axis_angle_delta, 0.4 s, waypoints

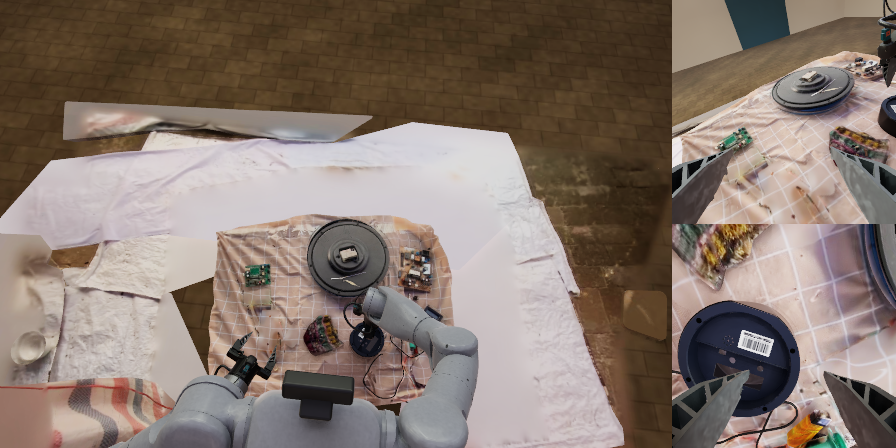R 342 -140 81, -1 0 -100, 97 -24 -1, 62. L 224 204 211, 86 -26 -45, -38 -90 -20, 83. Camera 15 -16 1557, 43 2 -90, 9 -100 2

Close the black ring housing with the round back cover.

right position: -0.2 -3.2 5.8; rotation: -0.04 -0.28 -0.96 0.7; gripper: 8.3
left position: 0.0 0.0 0.0
